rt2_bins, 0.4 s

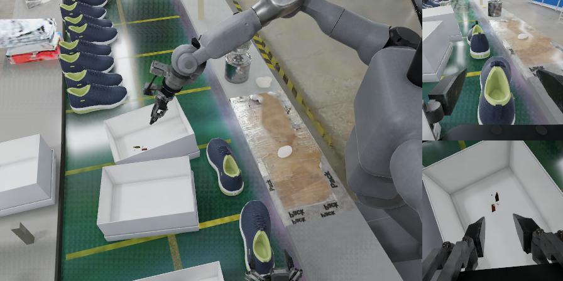R 751 -98 154, 47 11 -88, 23 -97 0, 39. L 282 324 152, 22 -93 -28, -97 -23 0, 88. Camera 367 700 1039, 13 -63 -76, -98 -20 0

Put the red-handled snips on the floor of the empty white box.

0 125 127 143 128 127 128 141 128 128 128 128 128 128 0
